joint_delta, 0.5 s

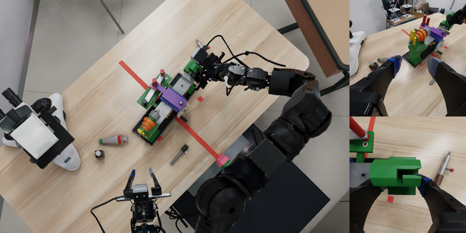R joints 20 38 -41 87 46 -21 -30, 362 -147 118, 63 13 -76, 17 -98 -2, 46. L joints 46 -59 -11 93 -30 -30 -36, 215 238 218, 75 -61 -26, -63 -78 0, 44. Camera 67 239 1402, 17 -16 -97, -69 -72 0

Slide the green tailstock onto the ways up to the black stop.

R496503502499504499504489 L500500500500500500500499
